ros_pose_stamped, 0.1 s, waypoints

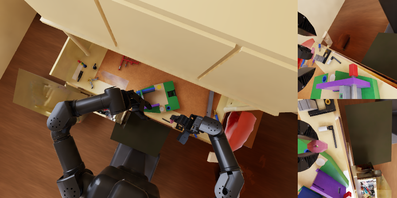R 460 -120 119, -3 42 -91, 18 89 41, 26. L 429 43 183, -16 -67 -73, 89 22 -39, 65. Camera 413 46 1126, 11 4 -99, 38 -93 0
right_pose: {position: {x: 0.4604, y: -0.1205, z: 0.1186}, orientation: {x: -0.086, y: -0.972, z: -0.214, w: 0.036}}
right_gripper: {position: 0.0256}
left_pose: {position: {x: 0.4286, y: 0.0426, z: 0.1831}, orientation: {x: 0.523, y: 0.769, z: -0.344, w: 0.133}}
left_gripper: {position: 0.0653}

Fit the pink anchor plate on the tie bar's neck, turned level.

right_pose: {position: {x: 0.4584, y: -0.1082, z: 0.1205}, orientation: {x: -0.084, y: -0.972, z: -0.217, w: 0.038}}
right_gripper: {position: 0.0000}
left_pose: {position: {x: 0.4285, y: 0.0426, z: 0.1830}, orientation: {x: 0.520, y: 0.772, z: -0.339, w: 0.132}}
left_gripper: {position: 0.0659}
